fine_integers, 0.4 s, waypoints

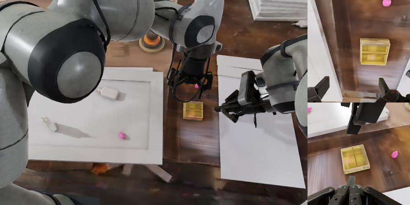R 426 -222 73, 12 63 -77, 98 -21 -2, 0. L 442 -94 114, -39 1 -92, 2 -100 -2, 88. Camera 2 11 865, 47 1 -88, 11 -99 4
42551,-22160,7294,-20193,-16270,-7166,4,44228,-9414,11361,-30644,-431,6159,8780

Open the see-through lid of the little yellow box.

43135,-22013,5214,-19818,-16447,-7564,24,46203,-13943,7855,-30022,-513,7203,8780
